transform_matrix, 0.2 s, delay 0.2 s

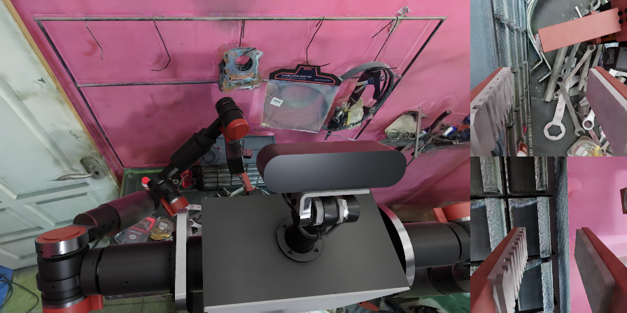R 410 3 191, 95 26 18, -17 -5 98, 28. L 412 31 266, 1 -17 -99, -100 0 -1, 42. Base. Camera -68 134 1045, 55 -10 -83, -9 -99 6
right matrix: -0.261 -0.168 0.951 0.410 0.965 -0.052 0.256 0.003 0.006 0.984 0.176 0.191; gripper: 0.028
left matrix: -0.001 -1.000 0.006 0.412 -0.985 0.000 -0.170 0.031 0.170 -0.006 -0.985 0.266; gripper: 0.042
base: 0.000 0.000 0.000

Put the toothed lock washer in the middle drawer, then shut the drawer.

right matrix: -0.259 -0.174 0.950 0.392 0.966 -0.050 0.254 -0.004 0.003 0.984 0.181 0.192; gripper: 0.034
left matrix: -0.002 -1.000 0.006 0.404 -0.986 0.001 -0.169 0.043 0.169 -0.006 -0.986 0.270; gripper: 0.045
